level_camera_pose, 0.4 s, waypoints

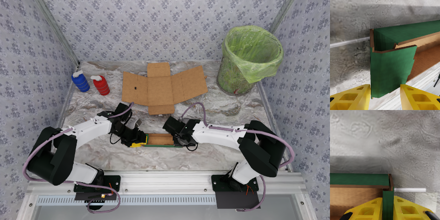R 79 826 305, -1 97 26, 100 2 -2, 8. L -117 812 287, 59 79 -14, 81 -59 7, 30. Camera 853, -1 87 50, 100 1 0
R520707326499597526600502498008 L471703322559579486581441507030

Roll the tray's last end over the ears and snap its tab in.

R521707326500597526600500499003 L474703327549587492587451503029
